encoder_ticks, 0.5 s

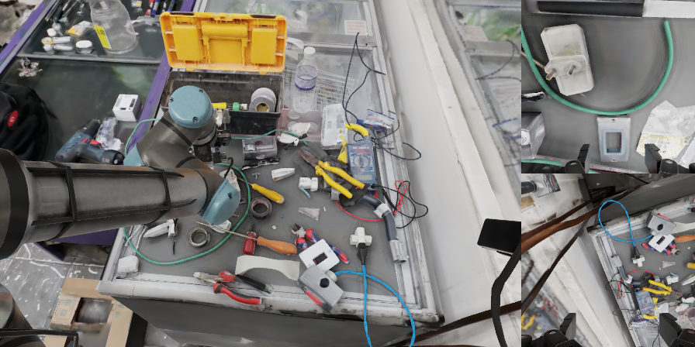R joints 77 -125 111 -104 -83 -12, 378 -223 427, 48 1 -88, -1 100 1, 88. L joints 73 -71 121 -156 -71 -47, 598 353 63, 35 24 -91, -55 83 1, 60. Camera 145 -6 768, 51 22 -83, 40 -92 0
2922,628,3310,863,1102,1913,88,2882,1237,3421,277,1241,1508,60

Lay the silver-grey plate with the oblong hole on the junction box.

2922,628,3310,863,1102,1913,88,2902,1309,3404,215,1232,1521,60
